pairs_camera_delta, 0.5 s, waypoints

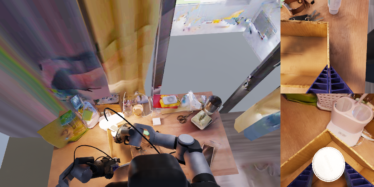R -163 271 1190, -57 14 81, 43 -79 44, 56. L -137 451 1092, 63 20 75, 30 83 -47, 3. Camera 1235, -2 -49 -87

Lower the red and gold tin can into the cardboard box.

R: position x=+1 y=+9 z=+20 rotation rx=-0.1 ry=+0.3 rz=-0.1 grip=-2 | L: position x=+0 y=+0 z=+0 grip=-3
